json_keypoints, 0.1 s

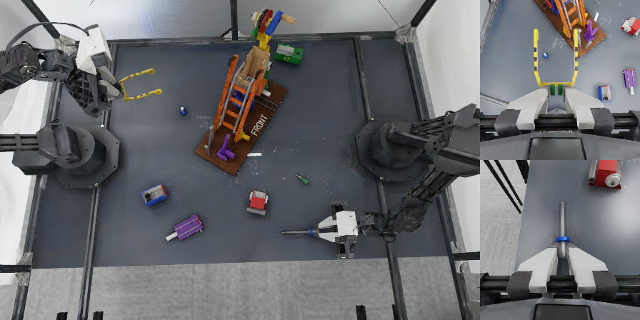R -239 -221 23, -1 81 -59, 100 0 0, 9. L 68 277 299, 17 -47 -86, -94 -33 0, 18. Camera -319 -13 968, 30 1 -95, -2 -100 -1
{"right": {"points": [-238.5, -317.7, 94.2, -253.9, -220.9, 23.4, -224.8, -220.8, 23.3]}, "left": {"points": [47.3, 333.8, 402.3, 49.8, 270.5, 298.6, 85.4, 283.1, 298.7]}}

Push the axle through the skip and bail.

{"right": {"points": [-240.5, -310.8, 114.3, -244.5, -211.5, 46.3, -224.5, -212.8, 46.1]}, "left": {"points": [47.2, 333.7, 402.6, 58.0, 273.4, 298.9, 76.9, 280.0, 298.9]}}
